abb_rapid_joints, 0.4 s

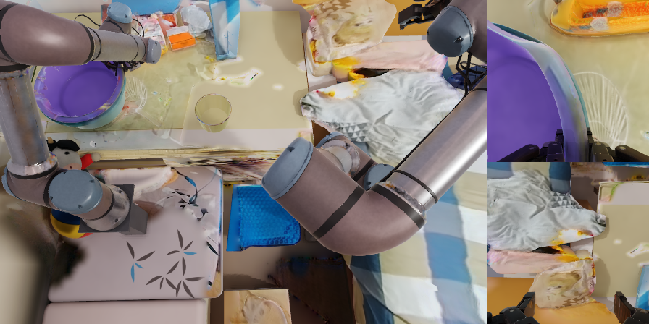R joints 44 -128 110 -93 -71 -42, 366 -486 612, 47 -2 -88, 1 100 -1, 87. L joints 73 -56 106 -131 -72 149, 584 465 146, -7 33 -94, 23 -91 -34, 25. Camera -234 -23 1217, 36 -1 -93, -2 -100 1
T_ROB_R: MoveAbsJ [43.8,-127.5,110.4,-93.3,-71.2,-42.1], vmax, fine, tool0;
T_ROB_R: g_MoveTo 87.3;
T_ROB_L: MoveAbsJ [73.0,-56.0,106.1,-131.0,-72.5,148.6], vmax, fine, tool0;
T_ROB_L: g_MoveTo 24.9;

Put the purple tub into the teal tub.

T_ROB_L: MoveAbsJ [74.5,-57.3,106.9,-131.1,-72.2,150.1], vmax, fine, tool0;
T_ROB_L: g_MoveTo 0.0;
